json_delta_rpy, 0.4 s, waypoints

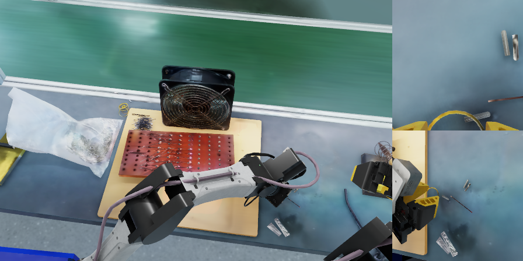R 279 -385 226, 47 46 -76, 0 -86 -52, 94. L 332 -203 41, 38 -30 -87, -65 -76 -2, 31. Camera -116 -44 968, 54 7 -84, 13 -99 0

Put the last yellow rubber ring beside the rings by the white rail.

{"right": {"position": {"x": 0.1, "y": 0.0, "z": 0.0}, "rotation": {"roll": -0.1, "pitch": -0.1, "yaw": 0.0}}, "left": {"position": {"x": -6.6, "y": 4.5, "z": 40.7}, "rotation": {"roll": -1.9, "pitch": -1.3, "yaw": -0.3}, "grip": 0.25}}
